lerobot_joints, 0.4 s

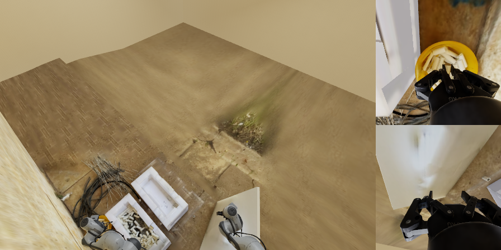R joints 42 -16 -41 -147 -19 143 21, 475 -281 217, 17 -1 -99, 8 100 0, 88. L joints 37 46 19 -82 -16 124 16, 450 860 86, 0 -1 -100, -71 70 0, 20. Camera 81 79 2026, 63 -5 -78, -7 -100 0
{"right_j1.pos": 41.8, "right_j2.pos": -15.5, "right_j3.pos": -41.0, "right_j4.pos": -146.9, "right_j5.pos": -19.1, "right_j6.pos": 143.1, "right_j7.pos": 21.2, "right_grip.pos": 100, "left_j1.pos": 37.3, "left_j2.pos": 45.7, "left_j3.pos": 19.1, "left_j4.pos": -81.6, "left_j5.pos": -16.4, "left_j6.pos": 123.9, "left_j7.pos": 15.7, "left_grip.pos": 22}

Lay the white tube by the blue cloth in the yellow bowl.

{"right_j1.pos": 41.8, "right_j2.pos": -15.5, "right_j3.pos": -41.0, "right_j4.pos": -146.9, "right_j5.pos": -19.1, "right_j6.pos": 143.1, "right_j7.pos": 21.2, "right_grip.pos": 100, "left_j1.pos": 37.3, "left_j2.pos": 45.9, "left_j3.pos": 19.1, "left_j4.pos": -82.1, "left_j5.pos": -16.7, "left_j6.pos": 124.6, "left_j7.pos": 15.9, "left_grip.pos": 0}
